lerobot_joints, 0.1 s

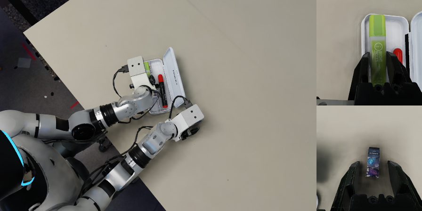R joints -55 4 -14 34 6 52 -24, 440 -123 12, 73 -15 -67, -16 -99 4, 44. L joints -68 -19 28 50 -25 1 74, 407 97 38, 43 50 -75, 88 -43 22, 25. Camera 258 -165 857, 14 19 -97, 79 -62 -1
{"right_j1.pos": -55.0, "right_j2.pos": 4.3, "right_j3.pos": -13.9, "right_j4.pos": 33.7, "right_j5.pos": 5.9, "right_j6.pos": 51.8, "right_j7.pos": -23.8, "right_grip.pos": 52, "left_j1.pos": -67.6, "left_j2.pos": -19.0, "left_j3.pos": 28.4, "left_j4.pos": 49.7, "left_j5.pos": -24.6, "left_j6.pos": 1.4, "left_j7.pos": 74.1, "left_grip.pos": 30}

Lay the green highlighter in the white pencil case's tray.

{"right_j1.pos": -55.4, "right_j2.pos": 4.1, "right_j3.pos": -14.2, "right_j4.pos": 34.1, "right_j5.pos": 6.1, "right_j6.pos": 52.2, "right_j7.pos": -23.8, "right_grip.pos": 0, "left_j1.pos": -67.5, "left_j2.pos": -19.0, "left_j3.pos": 28.5, "left_j4.pos": 50.2, "left_j5.pos": -24.7, "left_j6.pos": 0.2, "left_j7.pos": 73.7, "left_grip.pos": 48}
